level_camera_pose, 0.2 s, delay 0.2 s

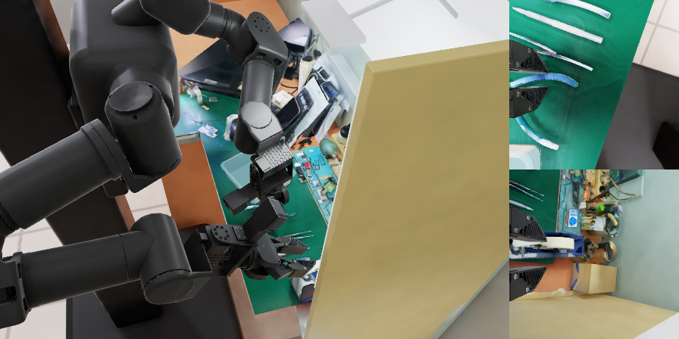R 102 779 433, 74 60 29, 36 0 -93, 33. L 37 952 639, 1 100 -1, -58 1 81, 19. Camera 988, 0 75 66, 100 1 0
R525695358574560529536500407033 L509738410501600499442501581019

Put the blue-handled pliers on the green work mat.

R525695358574560529536500407032 L509741411501600500443501582000
